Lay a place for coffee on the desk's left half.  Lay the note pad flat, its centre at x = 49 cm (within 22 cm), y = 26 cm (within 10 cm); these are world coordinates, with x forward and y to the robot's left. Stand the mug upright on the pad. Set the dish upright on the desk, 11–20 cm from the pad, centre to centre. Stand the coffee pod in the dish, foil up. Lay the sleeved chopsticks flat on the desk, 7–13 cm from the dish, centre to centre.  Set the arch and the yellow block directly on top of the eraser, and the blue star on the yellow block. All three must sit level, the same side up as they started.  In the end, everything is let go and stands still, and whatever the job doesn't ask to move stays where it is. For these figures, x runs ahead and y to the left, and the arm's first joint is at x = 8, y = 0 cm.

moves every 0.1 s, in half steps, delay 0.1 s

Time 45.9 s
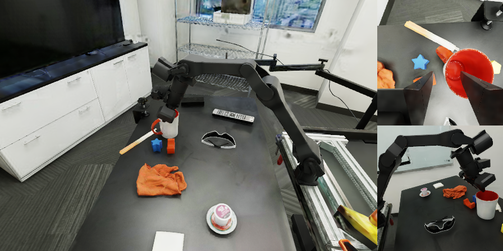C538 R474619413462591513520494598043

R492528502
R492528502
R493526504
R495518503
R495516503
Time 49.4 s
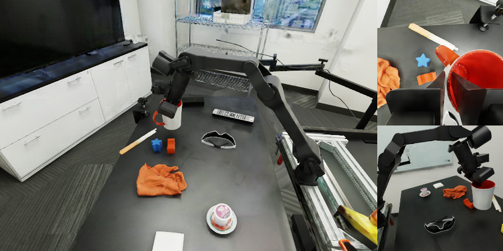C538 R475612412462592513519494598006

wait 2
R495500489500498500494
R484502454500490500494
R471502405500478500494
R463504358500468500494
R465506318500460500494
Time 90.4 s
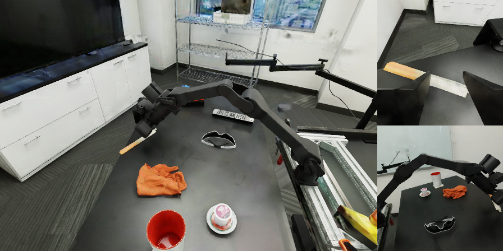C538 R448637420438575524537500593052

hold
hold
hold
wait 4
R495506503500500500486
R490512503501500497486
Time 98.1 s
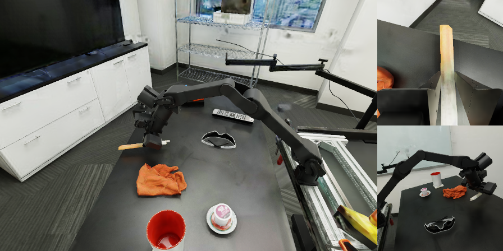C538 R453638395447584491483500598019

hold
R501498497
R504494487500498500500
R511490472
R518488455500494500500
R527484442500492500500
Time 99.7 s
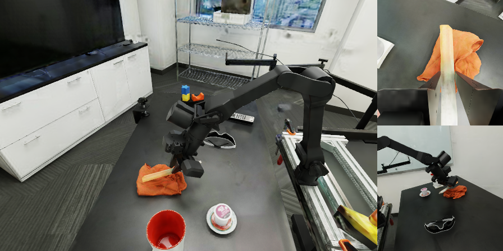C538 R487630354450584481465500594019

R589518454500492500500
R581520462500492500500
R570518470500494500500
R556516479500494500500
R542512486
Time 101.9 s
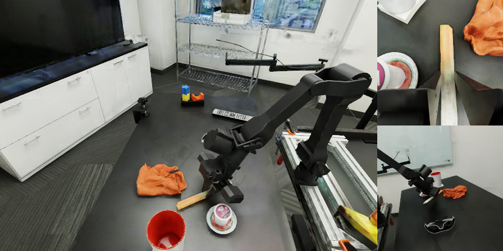C538 R511644342451584477458500591019

R500512500
R500508500
R501504502
R502502499500500500523
R502502499500500500523
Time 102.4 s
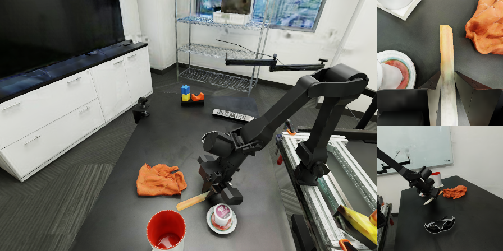C538 R511646342451584477458500591027

R503502501502500499514
hold
hold
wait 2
R501496502
R504492503
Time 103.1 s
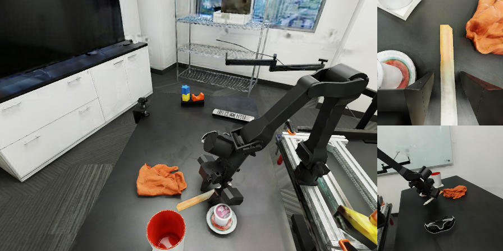C538 R512646342451584477458500591042

R505484502
R505478502
R506476504498498501512
R506478504498498501512
R504480503500500500522
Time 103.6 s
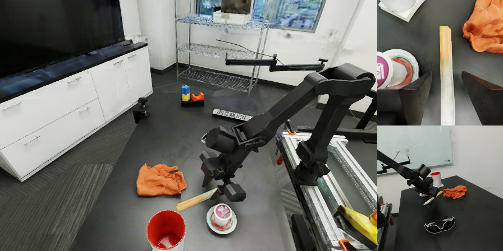C538 R513642343452585477458500591052

R503484501500500500514
R500490500501500502507
R500496500
hold
hold
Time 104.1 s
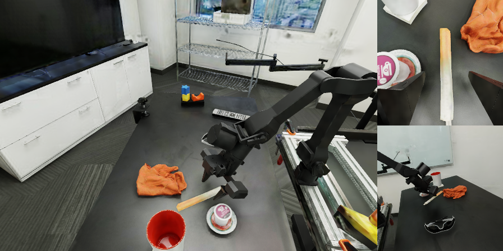C538 R514640343452585478458500591070

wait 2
R497490499
R497472499
R498446501
R504426503
R513414503
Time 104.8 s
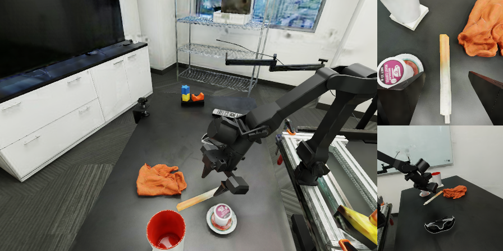C538 R514631343451584478458500591070

R520410504
R524418504
R524434504
R517458503
R507482501
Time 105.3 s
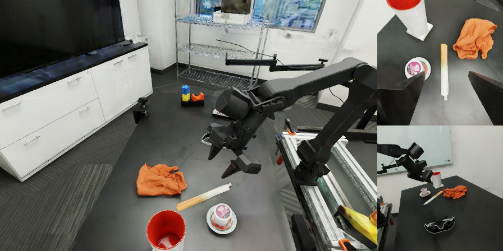C538 R519613344451584478458500591070

R502496499
hold
hold
hold
hold
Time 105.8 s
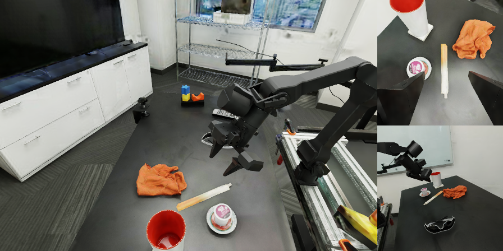C538 R519612344451584478458500591070

hold
hold
hold
hold
hold
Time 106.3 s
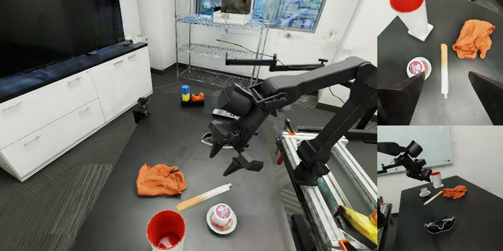C538 R519612344451584478458500591070

hold
hold
hold
hold
hold
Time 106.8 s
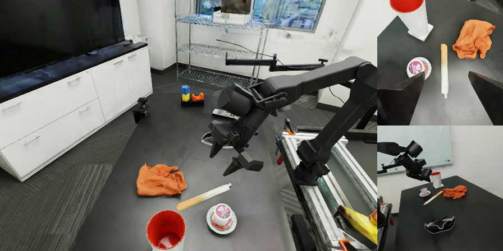C538 R519612344451584478458500591070

done
